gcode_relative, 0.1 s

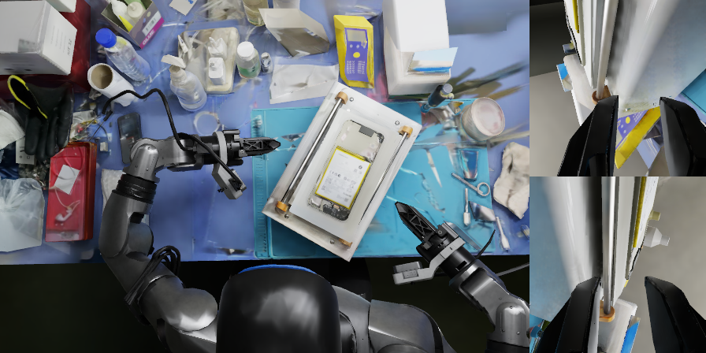R 161 -185 142, 74 59 -33, 17 31 94, 23. L 280 31 122, 11 -91 -41, 6 42 -91, 23. Camera 145 -12 847, 11 8 -99, -3 -100 -8

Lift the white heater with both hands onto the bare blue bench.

T1 G91 G1 X0.5 Y0.1 Z-0.1 A0.0 B0.0 C0.0 S22.7
T2 G91 G1 X-1.0 Y-1.6 Z1.9 A-0.5 B-0.4 C-0.6 S22.7
